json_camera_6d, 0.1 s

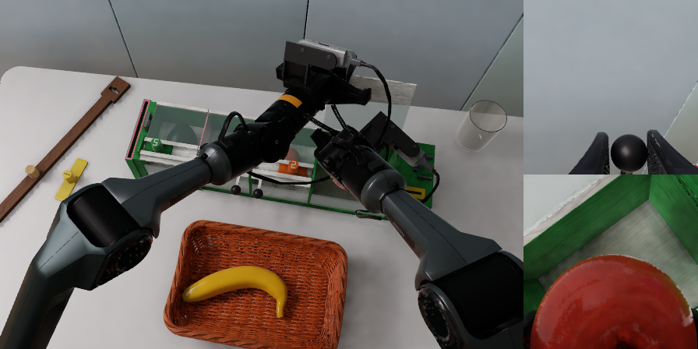R 157 -10 917, 18 3 98, 70 69 -15, 75. L 136 -185 868, 60 -59 54, 79 34 -51, 18. Camera 939, 0 -41 -91
{"right": {"position": [0.157, -0.010, 0.917], "rotation": [0.687, -0.719, -0.105, 0.703, 0.694, -0.155], "gripper": 0.075}, "left": {"position": [0.136, -0.185, 0.868], "rotation": [-0.115, -0.731, -0.673, 0.790, 0.344, -0.508], "gripper": 0.018}}

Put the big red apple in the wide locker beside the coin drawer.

{"right": {"position": [0.163, -0.012, 0.939], "rotation": [0.738, -0.664, -0.122, 0.644, 0.746, -0.171], "gripper": 0.064}, "left": {"position": [0.136, -0.185, 0.868], "rotation": [-0.116, -0.731, -0.672, 0.790, 0.343, -0.509], "gripper": 0.011}}
